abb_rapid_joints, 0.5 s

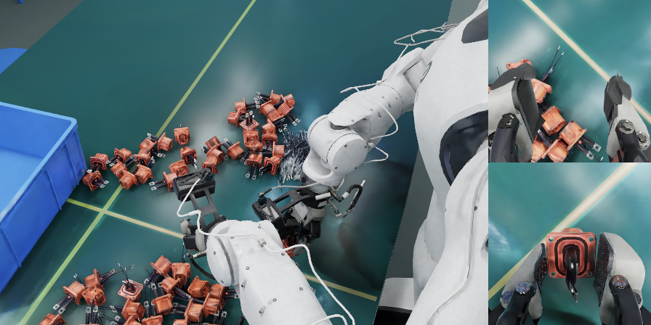R joints -50 -70 20 -106 -51 27 74, 293 69 69, 18 38 -91, 73 -67 -13, 40. L joints 56 -33 -39 -110 35 -2 -31, 447 154 155, 55 -53 -64, -70 -71 -1, 54. Camera 144 727 1001, 25 -65 -72, -93 -36 0
T_ROB_R: MoveAbsJ [-50.5,-70.5,19.9,-105.6,-50.8,26.7,73.7], vmax, fine, tool0;
T_ROB_R: g_MoveTo 40.5;
T_ROB_L: MoveAbsJ [55.6,-32.6,-38.7,-110.1,35.1,-1.8,-31.1], vmax, fine, tool0;
T_ROB_L: g_MoveTo 53.7;

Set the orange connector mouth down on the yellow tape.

T_ROB_R: MoveAbsJ [-45.4,-74.2,12.0,-101.4,-51.7,30.1,73.9], vmax, fine, tool0;
T_ROB_R: g_MoveTo 23.6;
T_ROB_L: MoveAbsJ [53.8,-32.3,-39.7,-110.3,32.4,0.4,-36.0], vmax, fine, tool0;
T_ROB_L: g_MoveTo 54.1;
